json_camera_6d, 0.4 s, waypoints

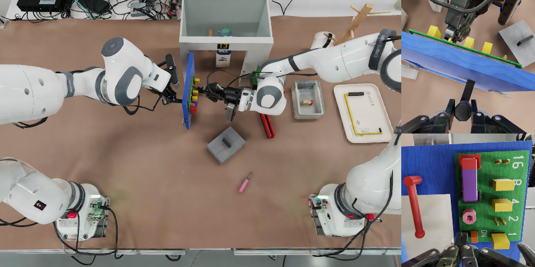R -4 -190 1007, -97 -23 12, -3 -36 -93, 1. L -109 -145 946, 37 25 90, 24 91 -35, 23. Camera 1043, -1 -35 -94
{"right": {"position": [-0.004, -0.190, 1.007], "rotation": [-0.259, 0.906, -0.336, -0.028, -0.355, -0.934], "gripper": 0.001}, "left": {"position": [-0.109, -0.145, 0.946], "rotation": [0.898, -0.341, -0.277, 0.237, 0.907, -0.349], "gripper": 0.023}}

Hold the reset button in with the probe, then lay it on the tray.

{"right": {"position": [0.033, -0.157, 0.975], "rotation": [-0.097, 0.959, -0.266, -0.066, -0.273, -0.960], "gripper": 0.038}, "left": {"position": [-0.109, -0.145, 0.946], "rotation": [0.898, -0.343, -0.275, 0.239, 0.906, -0.350], "gripper": 0.000}}
